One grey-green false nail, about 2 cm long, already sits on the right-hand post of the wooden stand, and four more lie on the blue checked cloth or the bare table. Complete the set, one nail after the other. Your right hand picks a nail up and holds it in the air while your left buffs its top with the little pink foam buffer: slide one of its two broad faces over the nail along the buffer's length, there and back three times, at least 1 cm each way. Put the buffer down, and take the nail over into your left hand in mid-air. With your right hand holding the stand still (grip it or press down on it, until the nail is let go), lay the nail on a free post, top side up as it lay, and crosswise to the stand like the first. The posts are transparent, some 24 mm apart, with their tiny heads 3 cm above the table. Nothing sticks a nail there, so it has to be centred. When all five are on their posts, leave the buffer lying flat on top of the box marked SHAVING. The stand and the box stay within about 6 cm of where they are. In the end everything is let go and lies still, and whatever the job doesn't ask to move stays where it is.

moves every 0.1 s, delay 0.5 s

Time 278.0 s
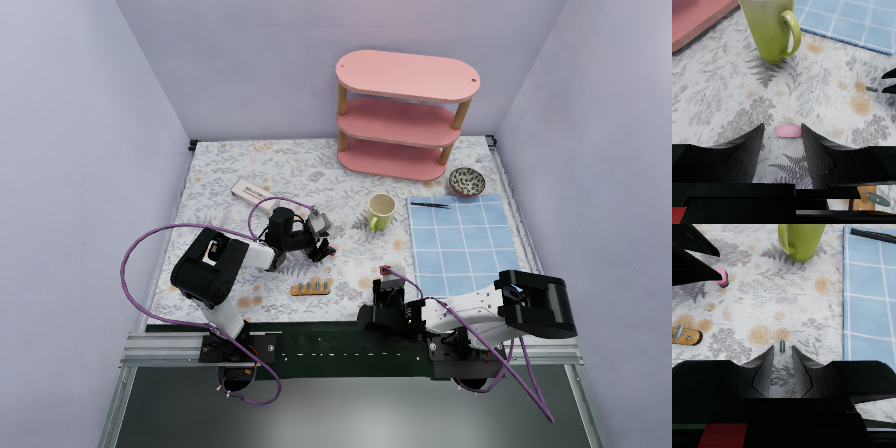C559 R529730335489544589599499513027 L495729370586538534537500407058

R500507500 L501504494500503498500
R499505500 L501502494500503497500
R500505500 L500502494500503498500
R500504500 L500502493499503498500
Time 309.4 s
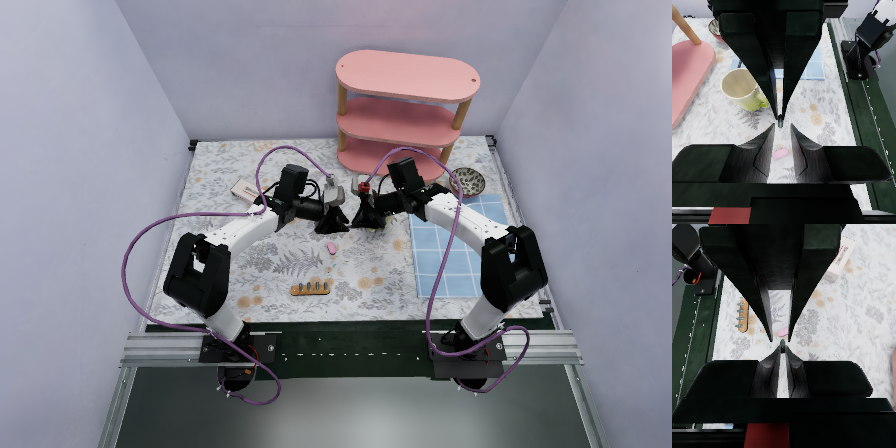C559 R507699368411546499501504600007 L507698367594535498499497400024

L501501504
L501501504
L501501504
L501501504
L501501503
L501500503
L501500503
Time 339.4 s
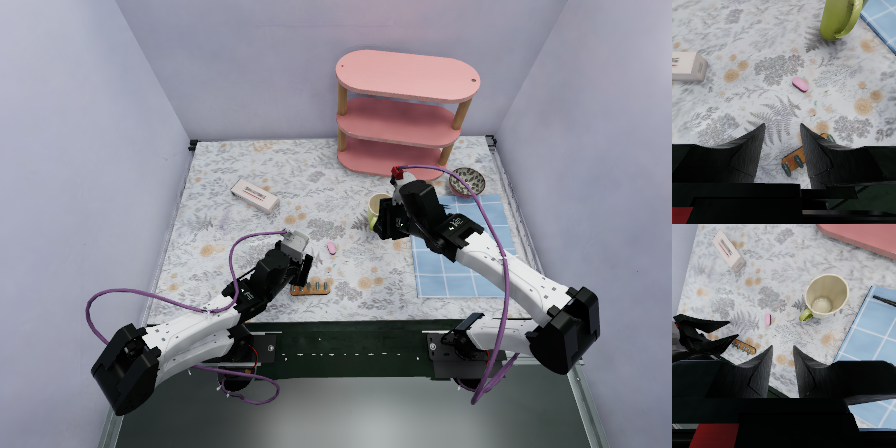C559 R528690363453562563588526541031 L475720352545548575585502447057

R525496507511481496500 L535474519510528492500
R522498506509481497500 L533475519510526493500
R524496508510483498500 L534478523510528493500
R518496505509482499500 L535481523510529493500
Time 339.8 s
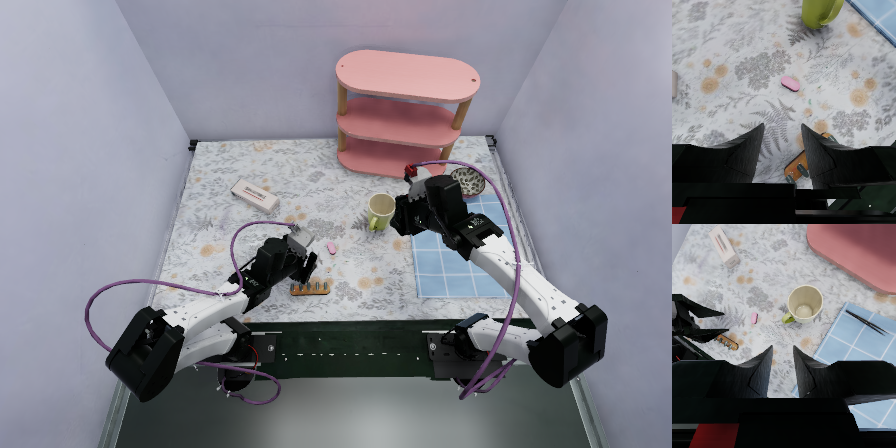C559 R540688367452558566586515549031 L479723356557552563575498434058

R510497502507483500500 L531481520510525493500
R508498502504486501500 L529483518510523493500
R502498501502487501500 L527483515510522493500
R501499501501489502500 L526485517509520493500
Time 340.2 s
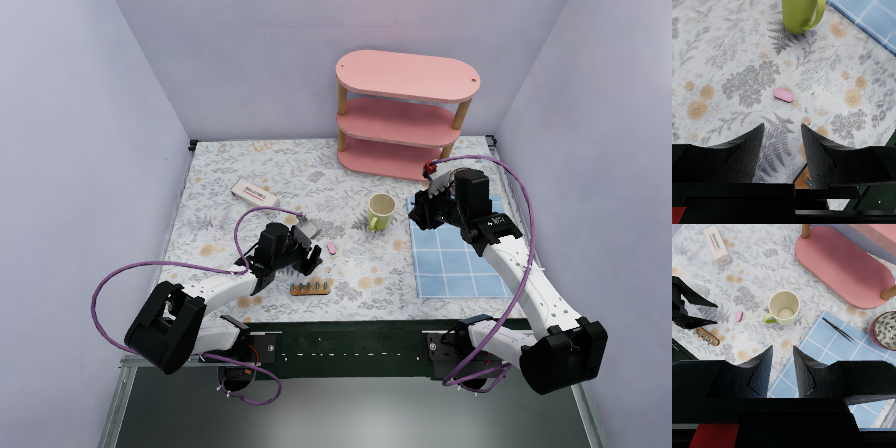C559 R550686370449554567582507557031 L483724360567553552564495423058

R501499501499491502500 L521486514509517494500
R500498502499493502500 L518488509508513494500
R499497502499493503500 L515490506507510494500
R499497502498494503500 L514492507507508494500
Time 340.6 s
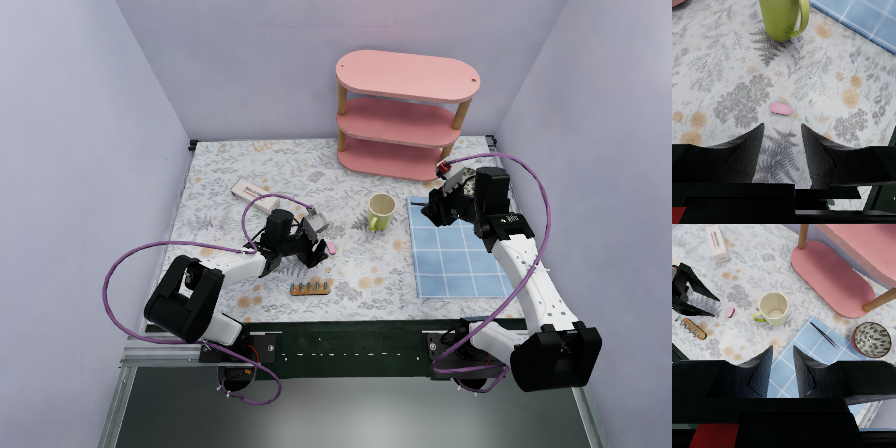C559 R556684372445550567577500564031 L489725364576552539549494413058

R500497502498495503500 L514491509507507494500
R499496502497495503500 L514488510508506493500
R500496502498495503500 L514487510509506493500
R499497501497495503500 L514486509509506492500
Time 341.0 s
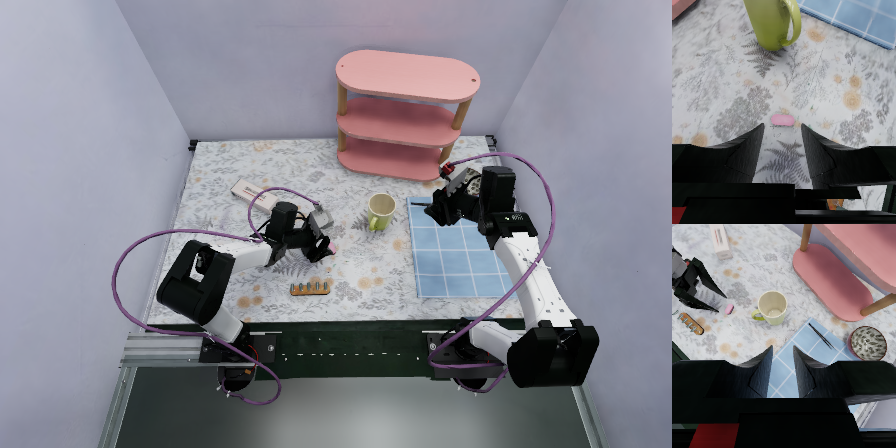C559 R558684373442549566574498567031 L493727367580552532540495408058

R497499500497495503500 L514485508509506493500
R495500499497495503500 L513484507508506493500
R494500499497495503500 L512484505508506493500
R494499500497495503500 L512484505507506493500
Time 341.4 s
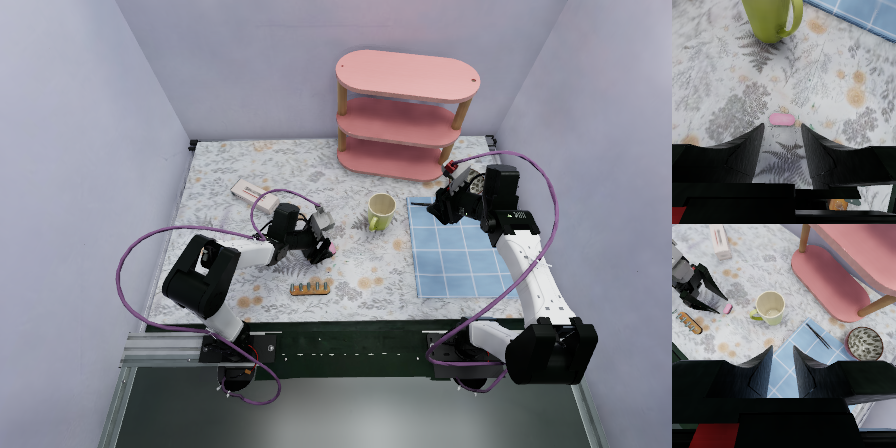C559 R560683374442548566574498567031 L493730368579553530539494408058

R495499500497495503500 L512484505507506493500
R494499500497495503500 L511485504507506494500
R495499500498496503500 L511485504507506494500
R495499499498496503500 L511485504507506494500
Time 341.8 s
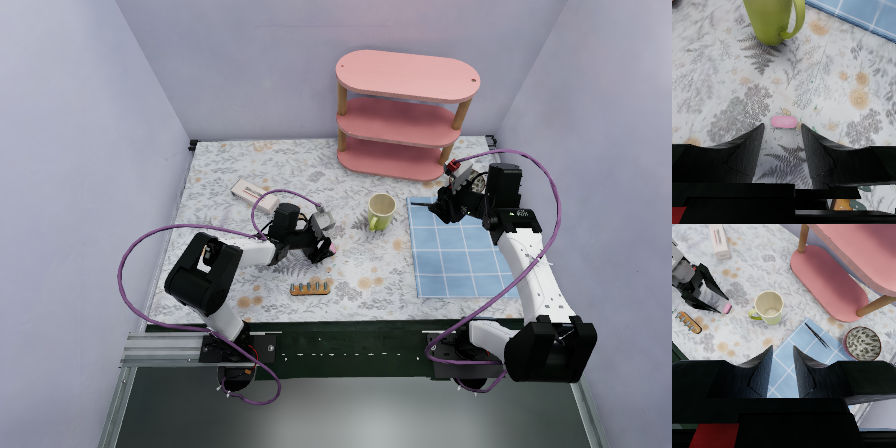C559 R561683374442549565574498567031 L493730369580552531539495408058

R495499499498496503500 L511485504507506494500
R495499499498496503500 L511485504507506494500
R495499499498496503500 L511486504506506494500
R495499500498496503500 L508488503505504495500
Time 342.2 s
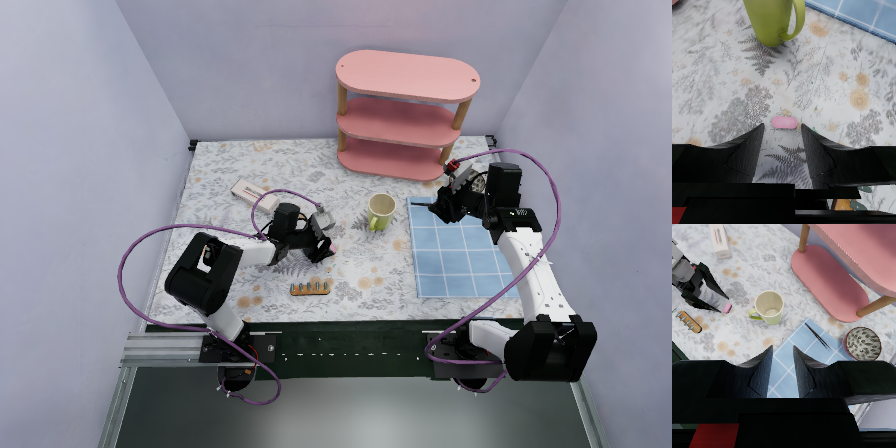C559 R561683374442549565574498568031 L493730369580551531539495408058

R495500500498496503500 L506492503503503497500
R497500500498497502500 L504494503503501498500
R498500500498498502500 L503495503
R498499500 L502495503
R498499500 L502496502
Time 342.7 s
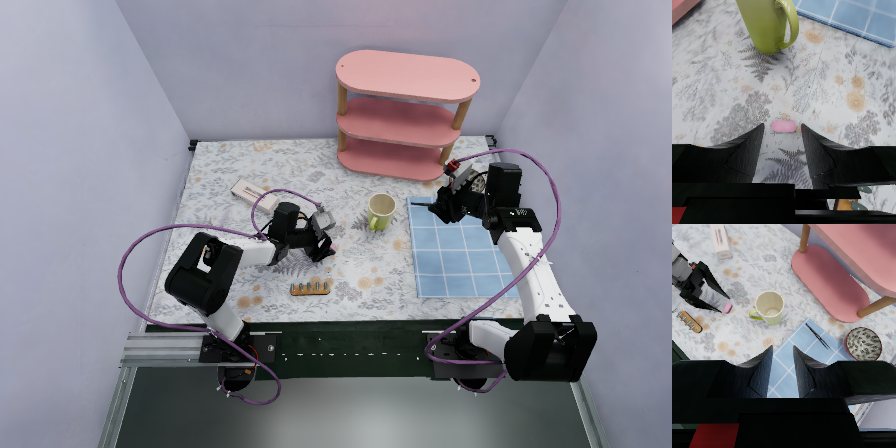C559 R561683374441549565573498568031 L495728369583548530536497407058

L502497502
L502497502
L502497501
L502497501
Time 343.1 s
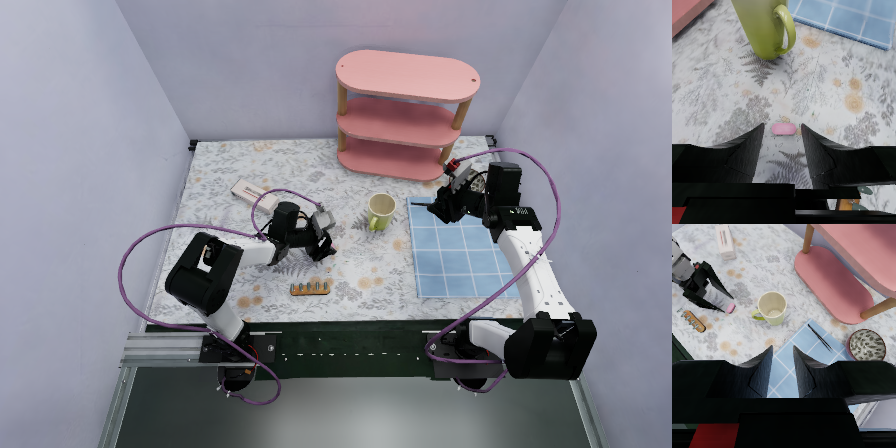C559 R560683374439548563572500569031 L496727369584546530535498406058

L502497501
L502497501
L502497501
L501498501
L501498501
L501498501
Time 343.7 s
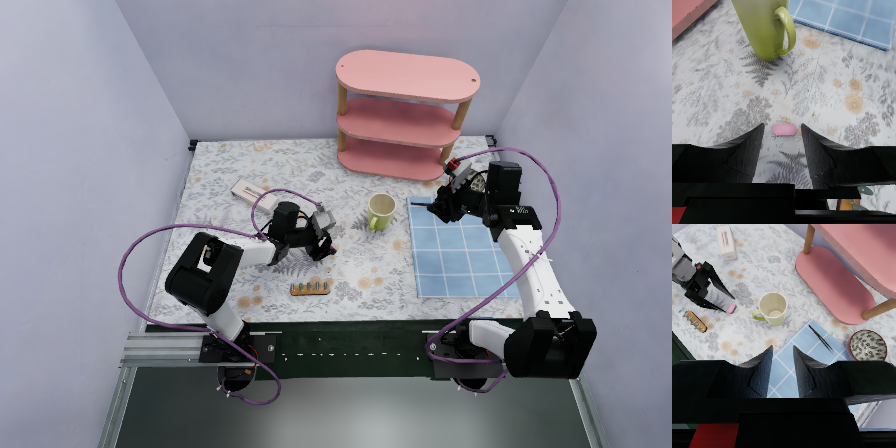C559 R560683374438548562571501570031 L496727369584546530535498406058

L501498501
hold
L500502500
L500505499
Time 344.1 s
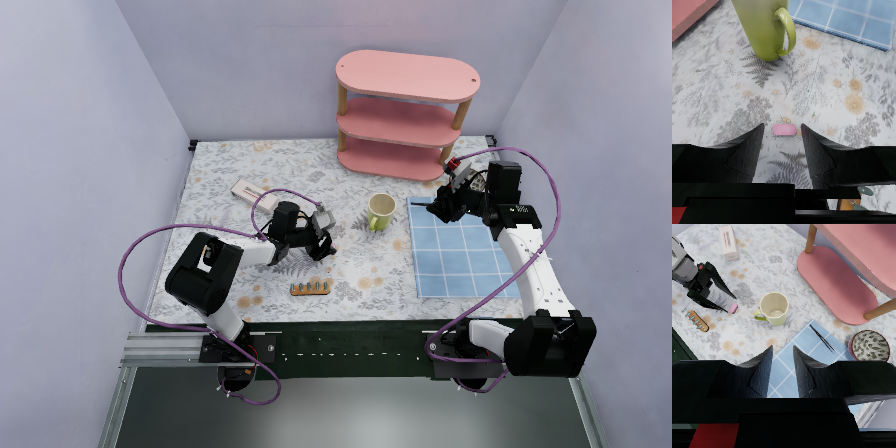C559 R559683374438548562571502570031 L496727370584545530535499406058

L500505499
L500508498
L499511496
L499513495
L498515494498501501500
L497515493
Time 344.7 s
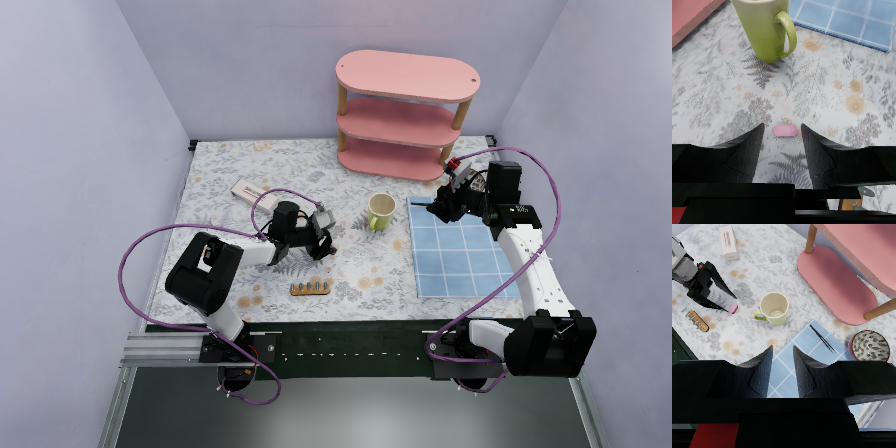C559 R559683374438548562571502570031 L496726370584545531535500406058

L497514493
L497513492
L498513492
L498512493
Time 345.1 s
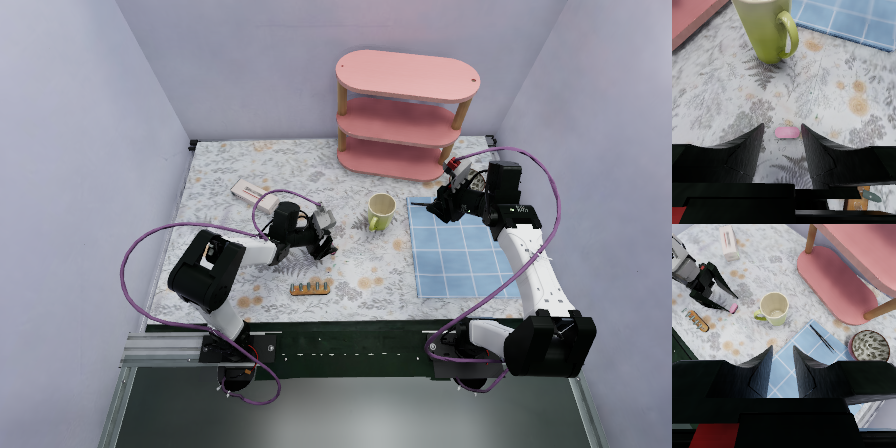C559 R559683374438548562571502570031 L496727371584544531535500406058

L498511493
L498510493
L498509493
L497508493
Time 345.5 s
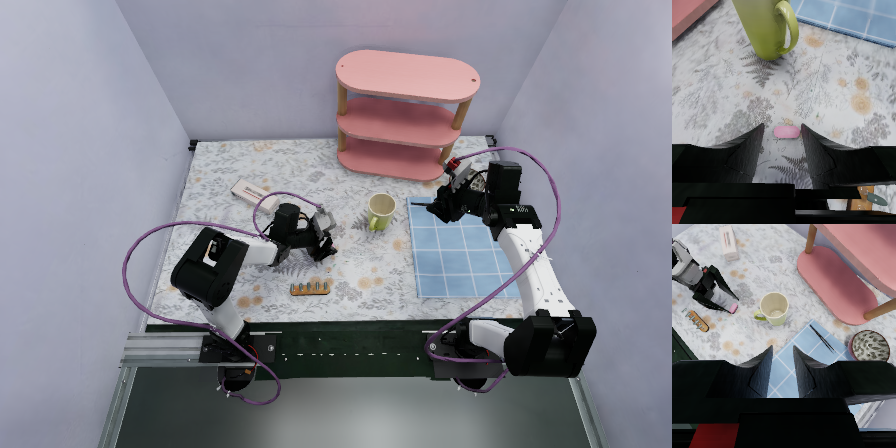C559 R559683374438548562571502570031 L496730370584544531534500406058

L497508493
L497508493
L498508492
L498508493
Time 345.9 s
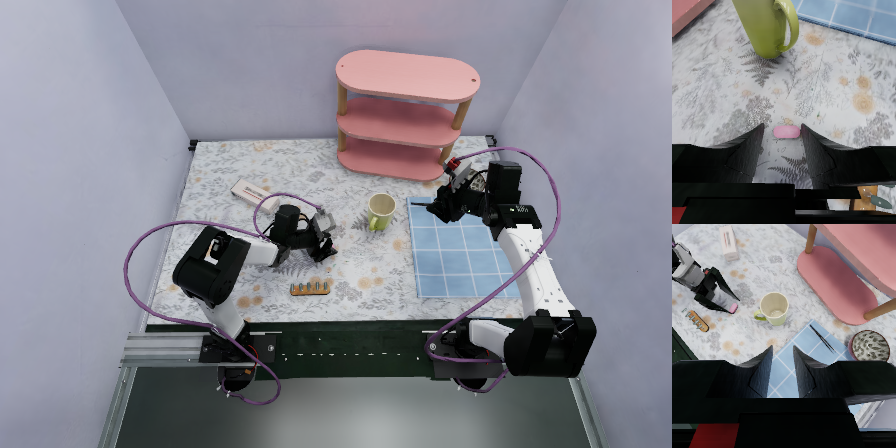C559 R559683374438548562571502570031 L496730371584544531534500406058

L497508493
L497508493
L497508493
L498508492
L498508492
L497508492
L497508493
L497508493
L498508493
L497508493
L497508493
L497508493
L498508492
L498508492
L498507493
L498506495
L498505496
L498505496
L499504496
L499503497500500500500
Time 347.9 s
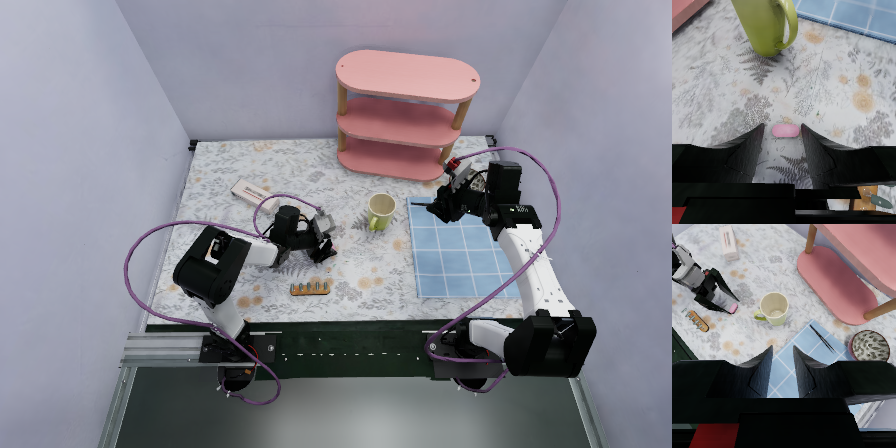C559 R559683374438548562571502570031 L496731370584544530534500406058

L499504496
L498505496
L498506495
L498506495
L498506495
L498505496
L498505496
L498505496
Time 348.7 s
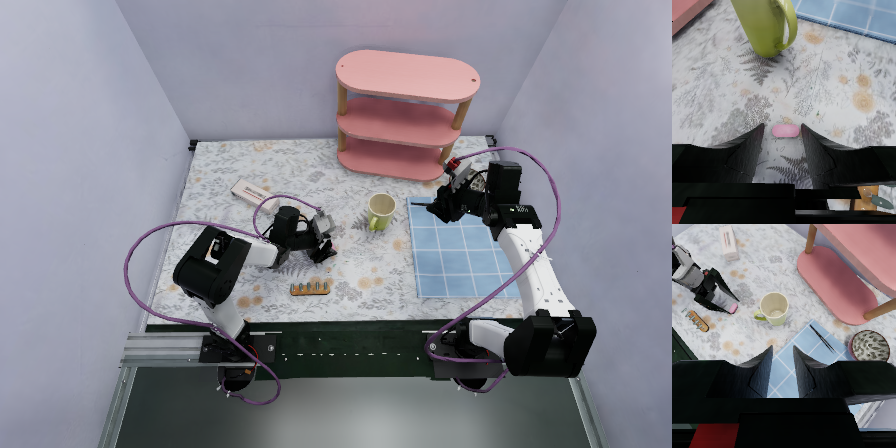C559 R559683374438548562571502570031 L496731370585544531534501406058

L499505496
L498505496
L498505496
L498505496
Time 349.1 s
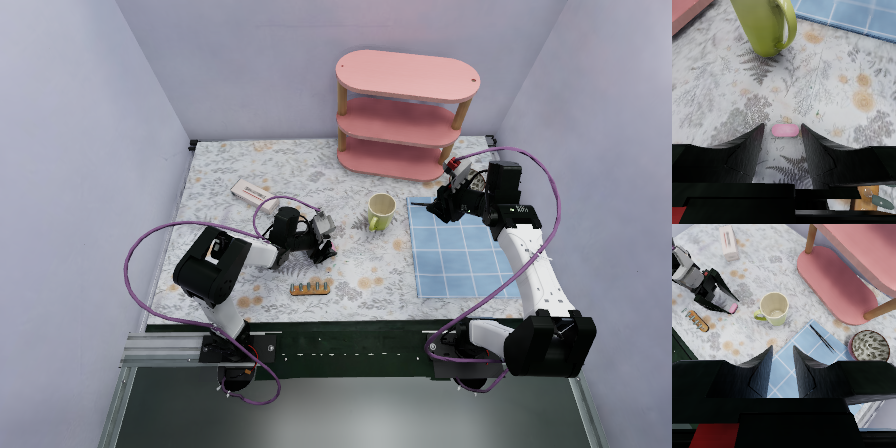C559 R559683374438548562571502570031 L496731370585543531534501406058

L499505496
L499505496
L498505496
L498505496
L498505496
L498505496
L498505496
L498505497
L499504497
L499504497
L499504498
L498504498
L498504498
L498503498
L499503497
L499503497
L499503497
L499502498
L500501498500500500500
L499502498
L499502498
L499502498
L499502498
L499502499
L499502499
L500502499
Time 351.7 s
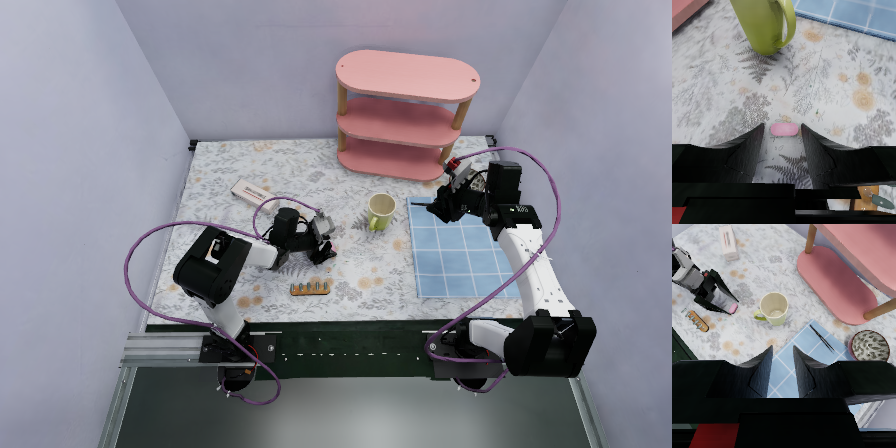C559 R559683374438548562571502570031 L496732369585544531534501406058

L500502499
L500502499
L499502499
L499502499
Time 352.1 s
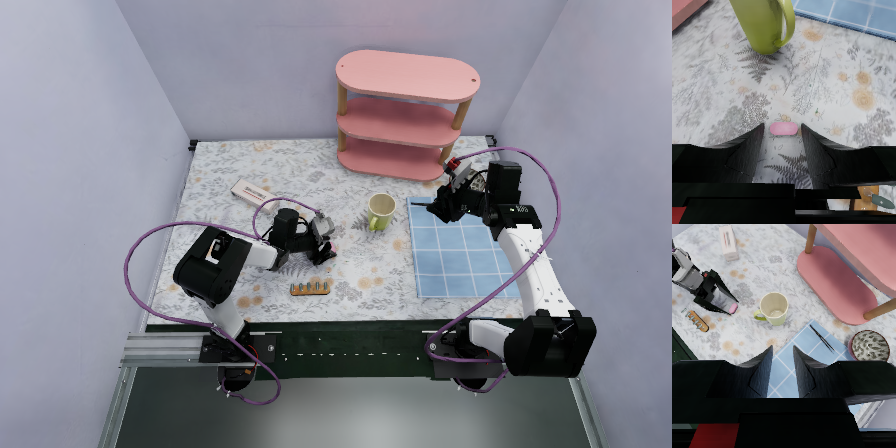C559 R559683374438548562571502570031 L496732369585543531534501406058

L499502499
L499502498
L500502498
L500502498
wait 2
L500501499499500500470
L499501500499500500470
L500501500500500500477
L500501499499500500493
L500501499500500500493
L500501500500500500493
L500500500
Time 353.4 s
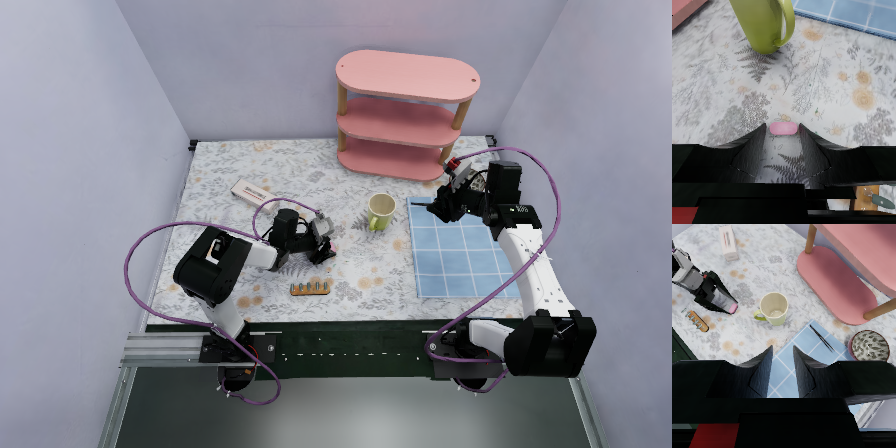C559 R559683374438548562571502570031 L496732369585543531534501406036

hold
hold
hold
L500492500
L500484500
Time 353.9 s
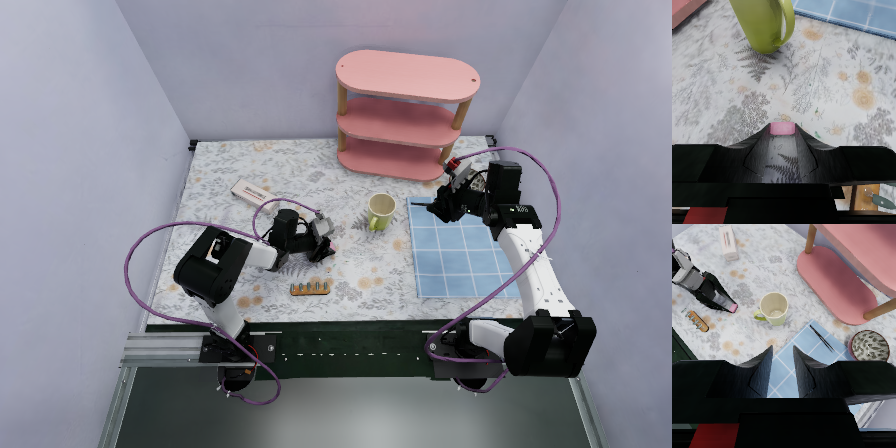C559 R559683374438548562571502570031 L496732369585543531534501406036

L496468503499498500490
L492451506500496500490
L480443519501492500490
L467445529500488500490
L456465533497486501490
L454481529495487502490
L460489522495490501490
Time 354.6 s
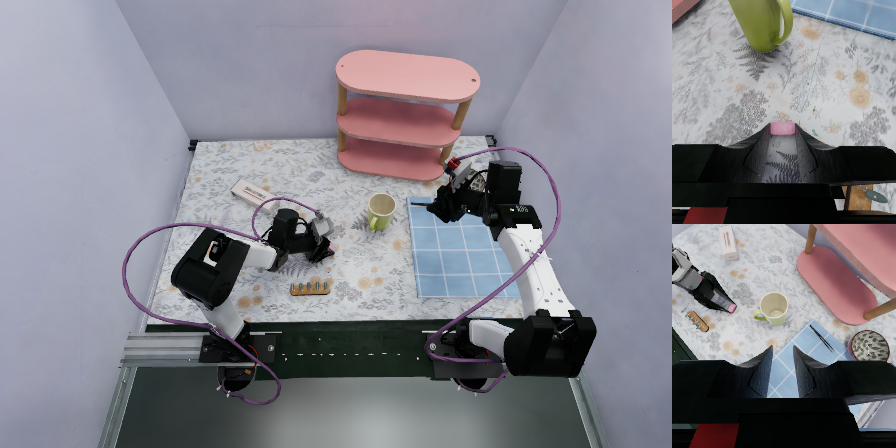C559 R559683374438548562571502570031 L495730368584544530534500406036

L463489522497491501490
L463487525499490500490
L464487527499490500490
L463490528499490500490
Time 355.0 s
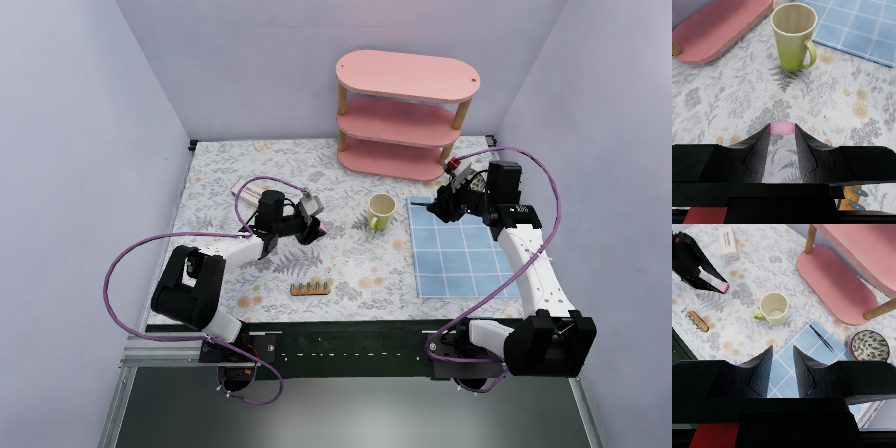C559 R559683374438548562571502570031 L487715377581542542545503411036

L463493529498490500490
L464494528499490500490
L463494528499490500490
L462494529499490500490
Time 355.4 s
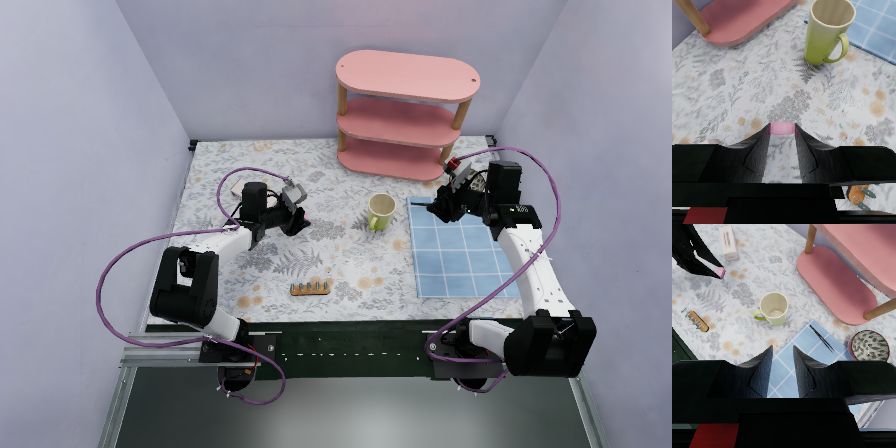C559 R559683374438548562571502570031 L474713386574544551556501417036

L462494529499490500490
L461495530499490500490
L461496529499490500490
L462497528499490500490
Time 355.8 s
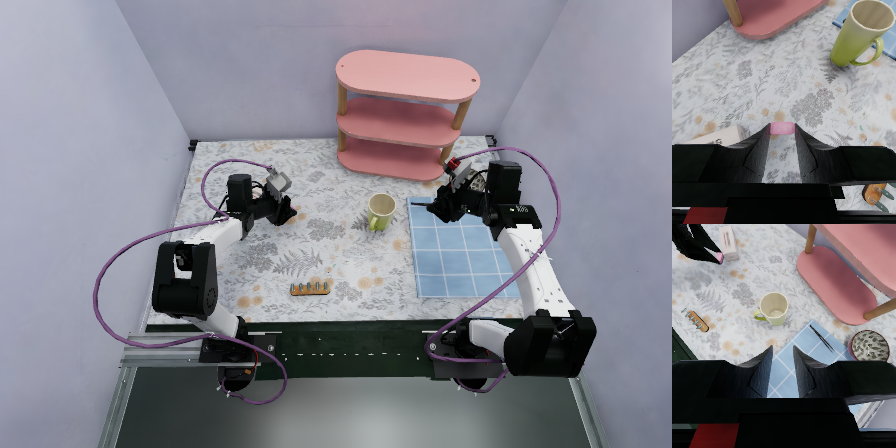C559 R559683374438548562571502570031 L464712393569544557564500423036

L461498529500490500490
L462499527500491500490
L465498525500492500490
L470498522500493500490
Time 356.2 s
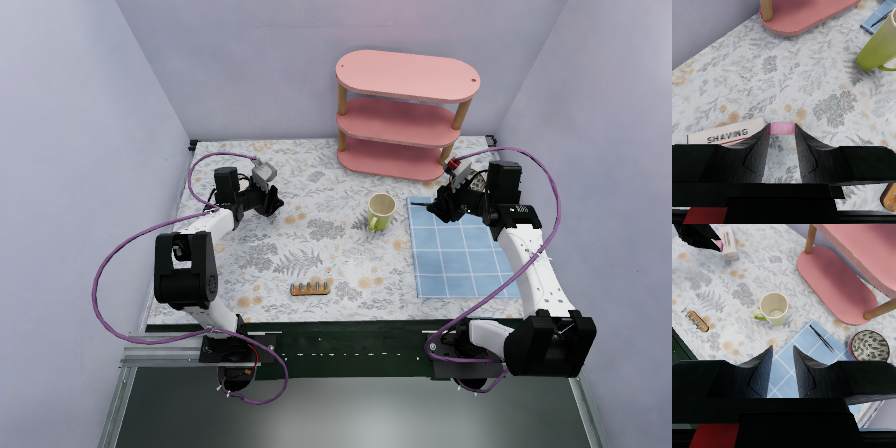C559 R559683374438548562571502570031 L453712402563545564572499430036

L475497519500494500490
L479498516500495500490
L483498512500496500490
L485499510500497500490
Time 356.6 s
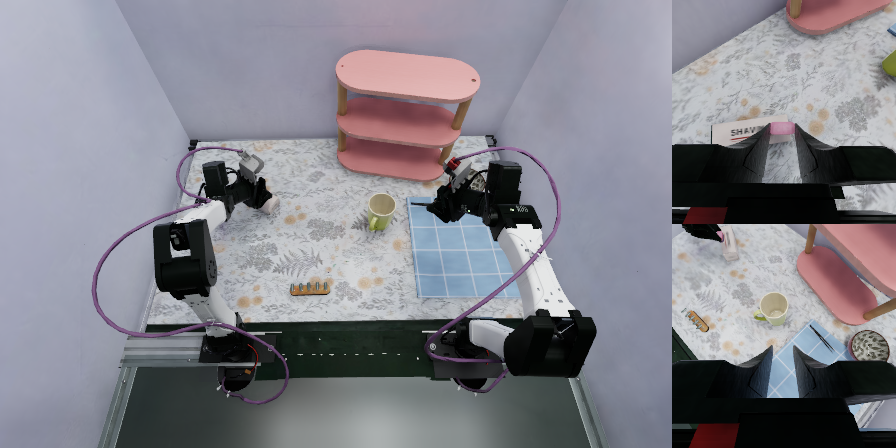C559 R559683374438548562571502570031 L441714411556545569578499438036

L487498509
L487498509
L488498508
L490499507
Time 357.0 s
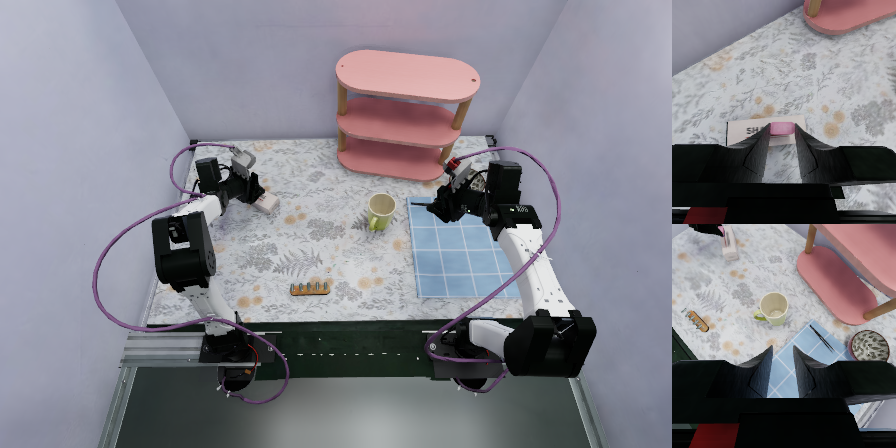C559 R559683374438548562571502570031 L437715415554545571580499441036

L492499507
L493498507
L493495507503500501490
L493493506503500501490
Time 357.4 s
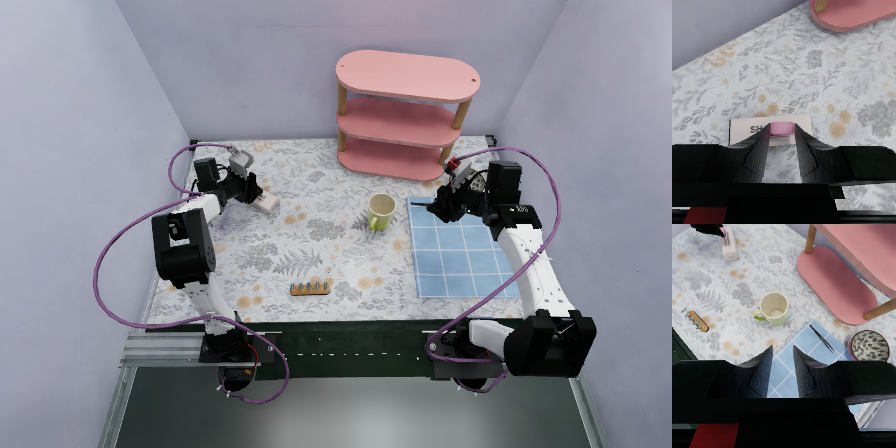C559 R559683374438548562571502570031 L434717416552546571581497442036

L494492506503500500490
L494492506
L494492506
L494492506
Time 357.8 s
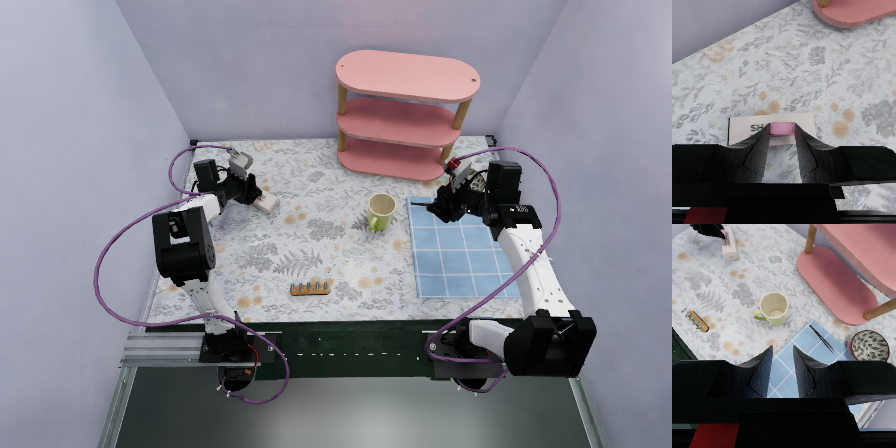C559 R559683374438548562571502570031 L434719416552547571582497442036

L494492506
L494493505
L496494504
L499497502
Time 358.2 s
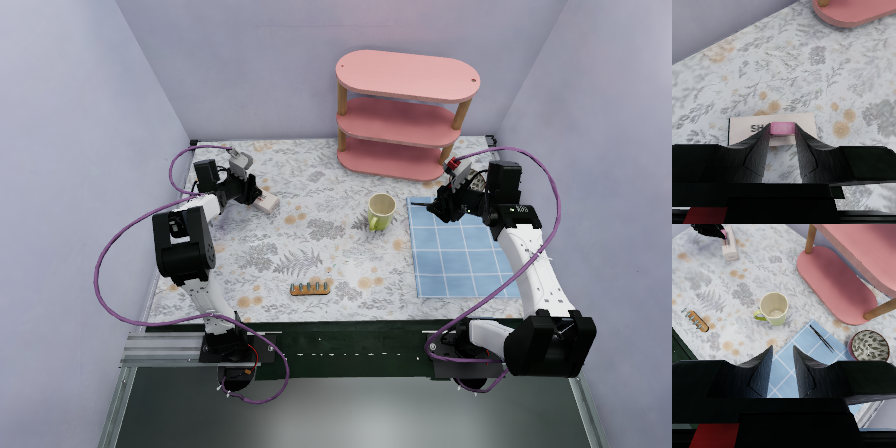C559 R559683374438548562571502570031 L434719416553547571581497442036

hold
hold
hold
L499502501
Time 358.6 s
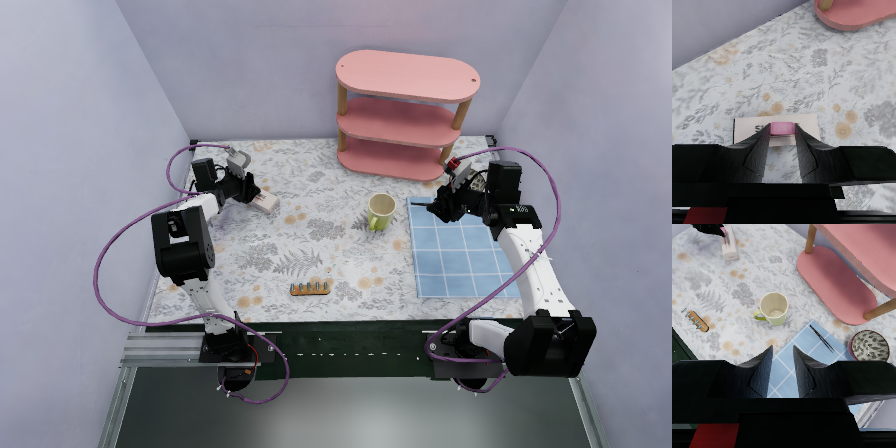C559 R559683374438548562571502570031 L432718417552545572582498442036

L498505501
L497508501
L496509501
L495509501
L495508501
L496508501
L496508501
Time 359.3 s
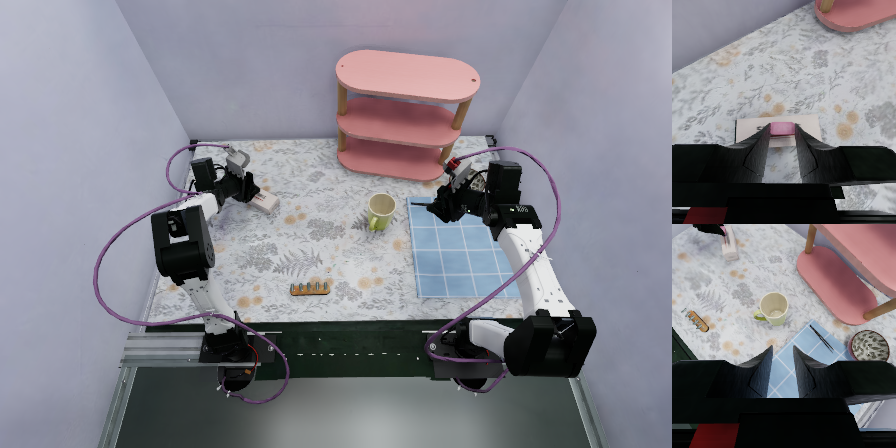C559 R559683374438548562571502570031 L432718418552545572582498442036

L497507500
L498506499
L499505499
L500505499
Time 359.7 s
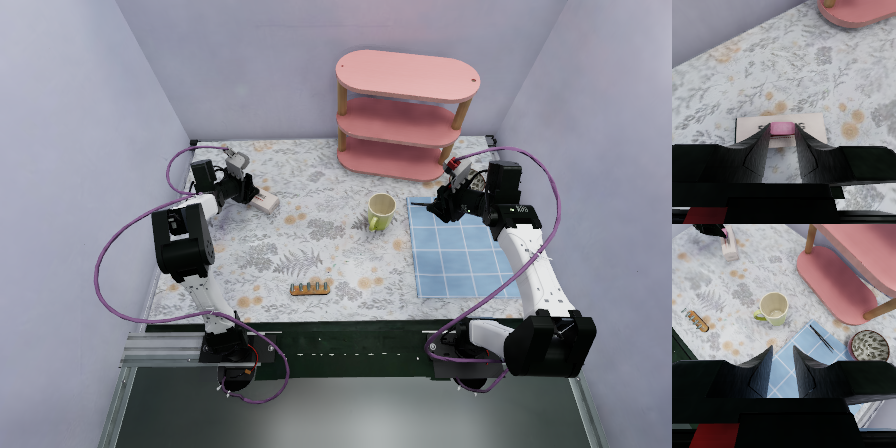C559 R559683374438548562571502570031 L431721419552545572582498442036

L500505498
L500505497
L500504497
L500504497
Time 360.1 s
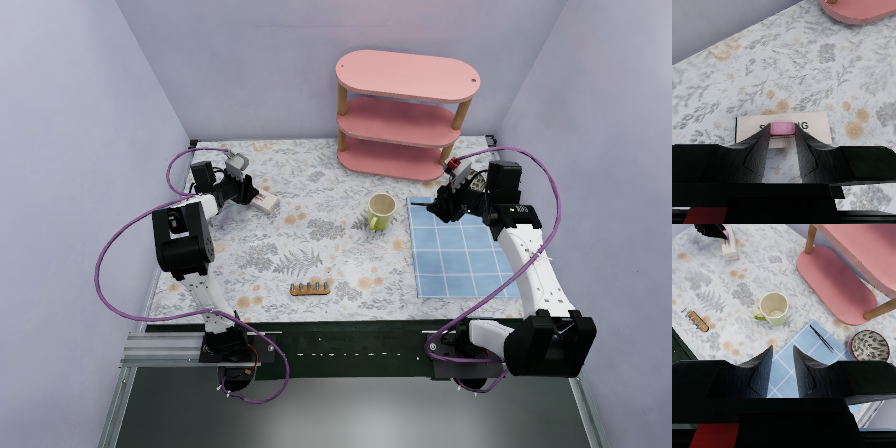C559 R559683374438548562571502570031 L430722419552545573582498442036

L500504497
L500504497
L500504497
L500504497
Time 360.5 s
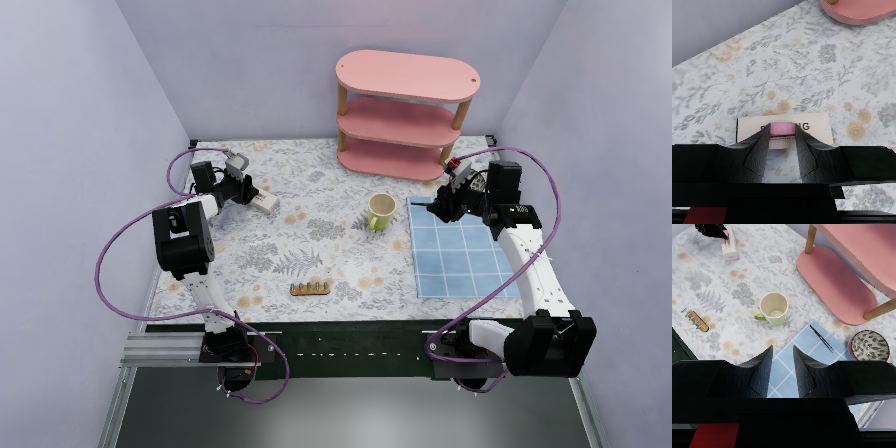C559 R559683374438548562571502570031 L430723419552544573582499442036

L500504497
L500504497
L500504497
L501504497
L501504497
L501503497
L501502498
L501502498
L501502498
L501502498
L501501499
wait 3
L500500500500499500526
L500500500500500500526
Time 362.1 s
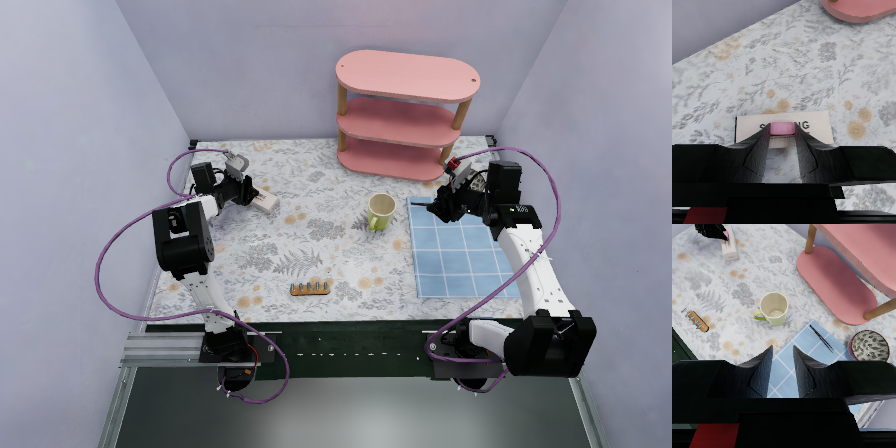C559 R559683374438548562571502570031 L430723419552545573582498442036

L500500500500500500522
hold
hold
hold
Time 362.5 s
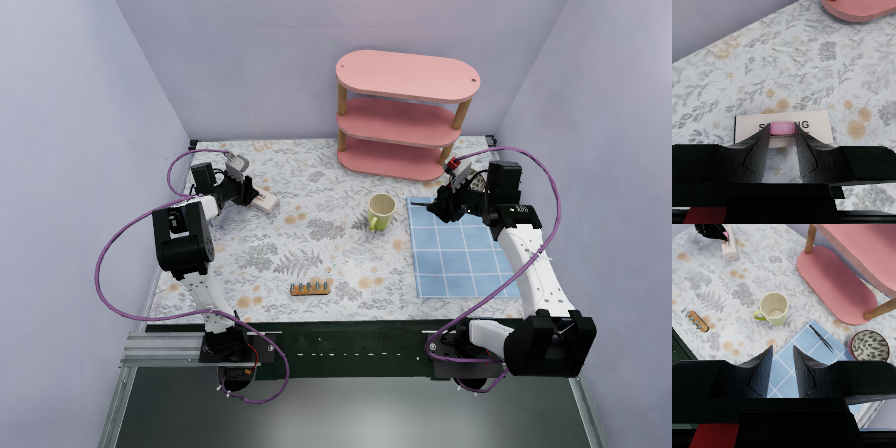C559 R559683374438548562571502570031 L430724419552545572582498442037

hold
hold
hold
hold
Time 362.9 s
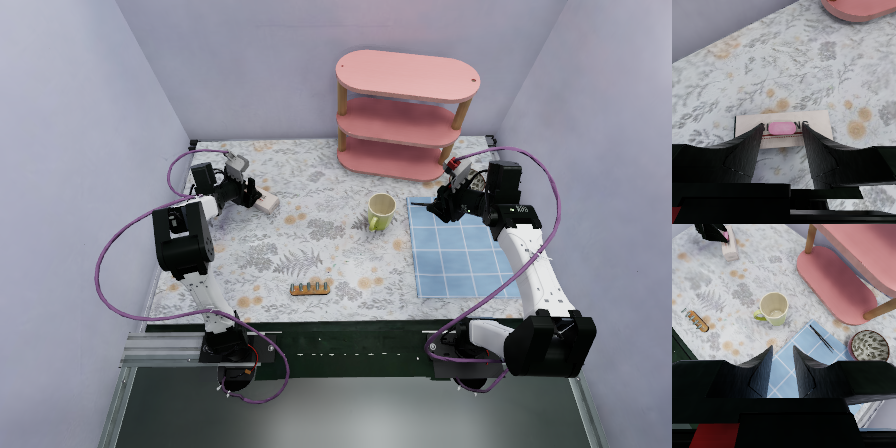C559 R559683374438548562571502570031 L430724419552545573582498442061

hold
L500493500
L500487500
L500473498
L500459497
L500440492
L500425487503499501500
L500424481504500501500
L500432477
L500449476
L501463476
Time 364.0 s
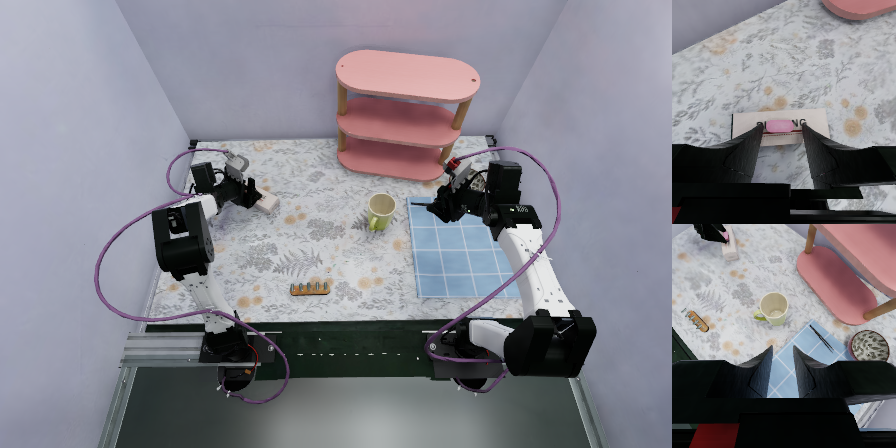C559 R559683374438548562571502570031 L430721417553547571582495442061

L501474480
L501479483
L501481487
L501486490
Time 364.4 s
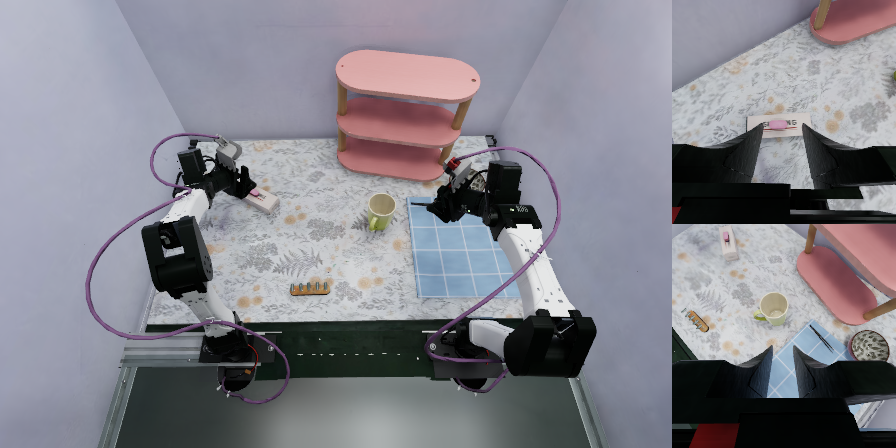C559 R559683374438548562571502570031 L430703414552544573582499442061

L502492492
L501494493
L501494494
L501491496
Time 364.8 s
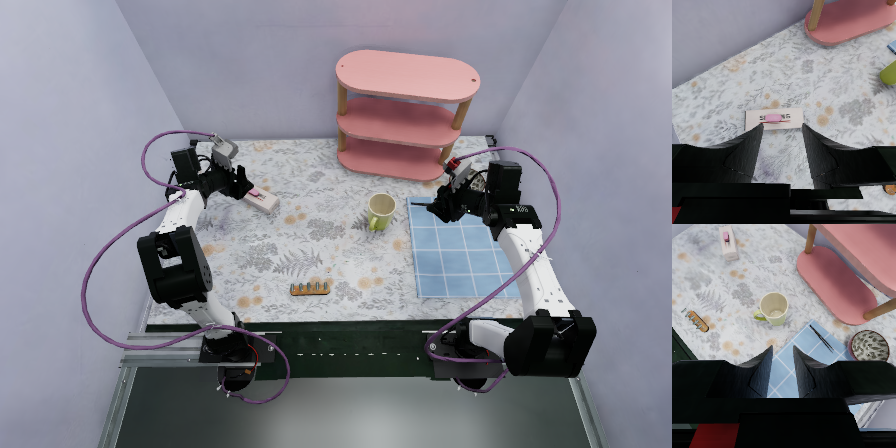C559 R559683374438548562571502570031 L430699409552546572582497442061

L501489496
L501489496
L501489496
L501490496
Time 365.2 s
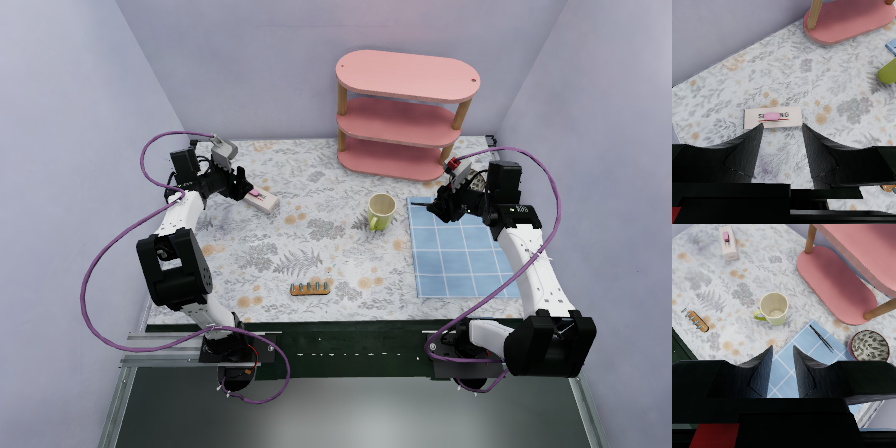C559 R559683374438548562571502570031 L430699408552546572582497442061

L501489496
L501490496
L501492497
L500493497
L500494497
L500494497
L501494497
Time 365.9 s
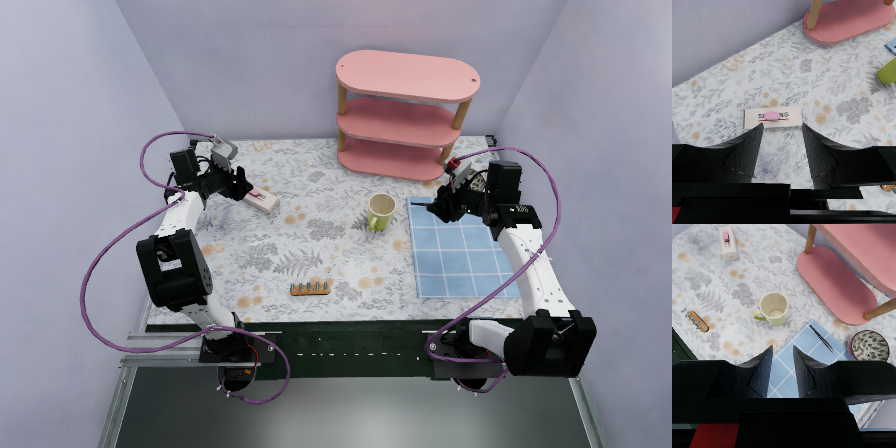C559 R559683374438548562571502570031 L430698407552546572582497442061

L501494497
L501494497
L501494497
L501494497
L501494497
L500496498
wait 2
L500503499
L500503499
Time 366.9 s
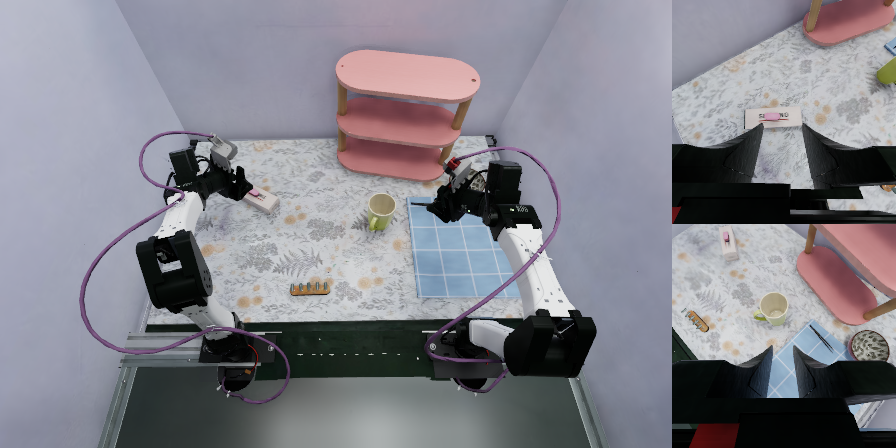C559 R559683374438548562571502570031 L430697407552545572582498442061

L500503499
L500503500
L500502500
L500502500
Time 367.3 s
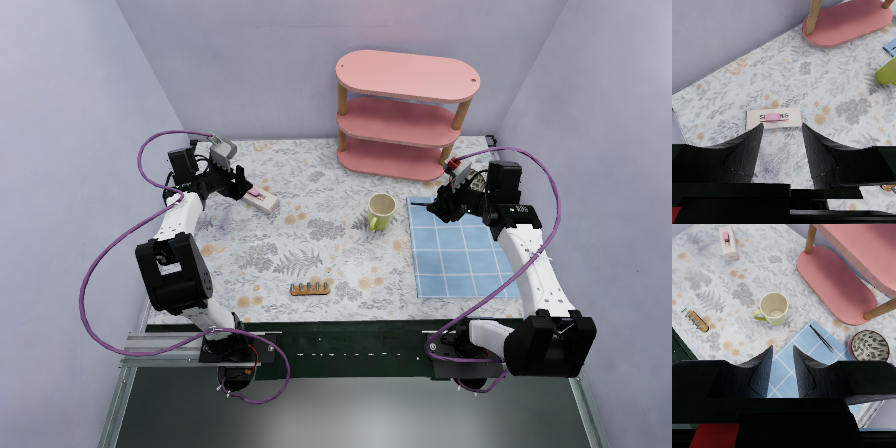C559 R559683374438548562571502570031 L430695407552544573581499442061

L500502500
L500502500
L500502500
hold
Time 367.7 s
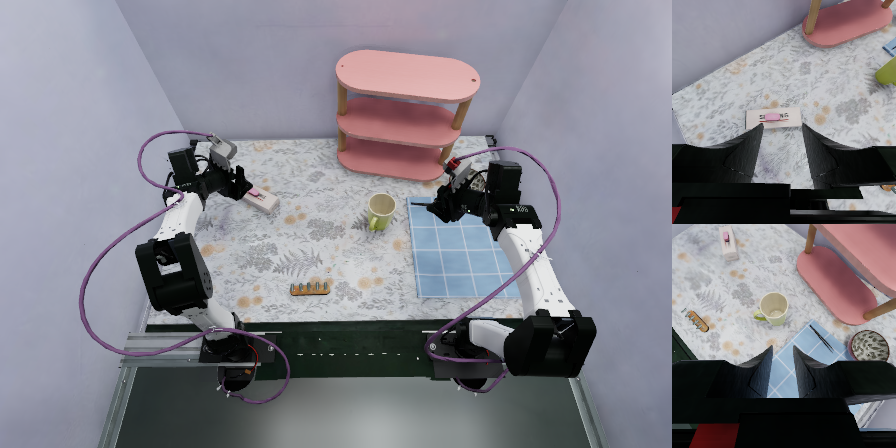C559 R559683374438548562571502570031 L430696407552544573581499442061

hold
hold
hold
hold
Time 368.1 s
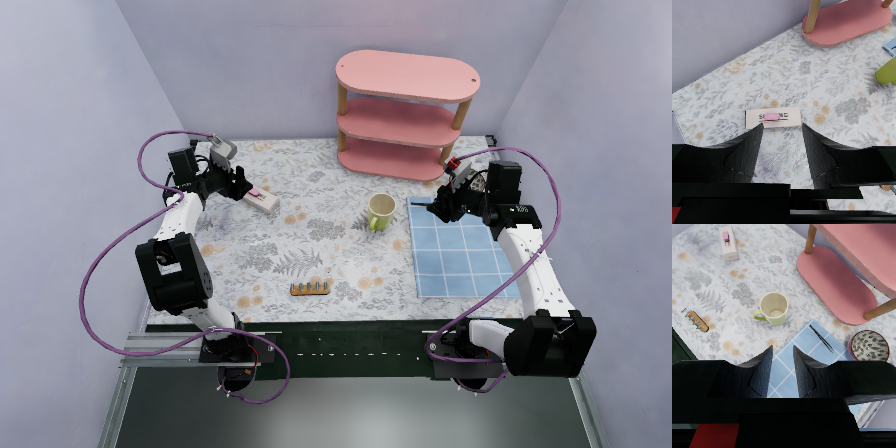C559 R559683374438548562571502570031 L430696406552545573581499442061

done
